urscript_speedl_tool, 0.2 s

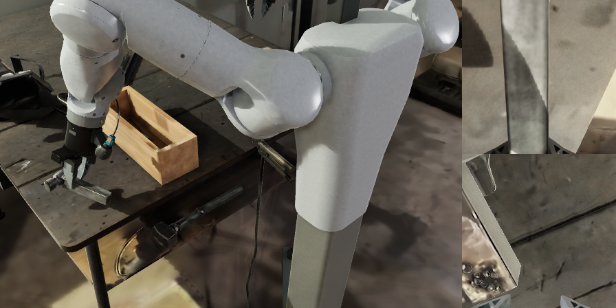R 72 519 1264, -5 98 17, -96 -1 -27, 23. L -346 699 788, -29 94 -19, -44 -30 -85, 16. Camera 1107, 0 62 79, 100 0 0

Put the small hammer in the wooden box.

speedl(in_tool([0.000, 0.000, 0.000, 0.00, 0.00, 0.00]), a=5) # right
rq_move(185) # right
speedl(in_tool([0.002, -0.002, 0.004, 0.00, 0.00, 0.00]), a=5) # left
rq_move(255) # left
